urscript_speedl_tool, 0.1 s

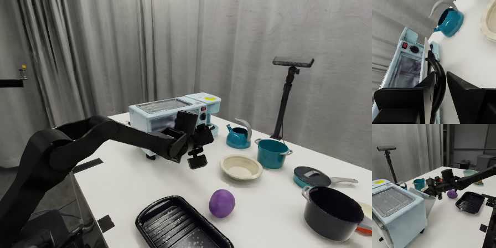R 42 326 645, 32 33 89, 32 84 -43, 17. Camera 448, 0 38 93, 100 -1 0

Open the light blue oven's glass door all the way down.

speedl(in_tool([-0.008, -0.001, -0.015, -0.03, -0.08, -0.01]), a=5)
rq_move(172)
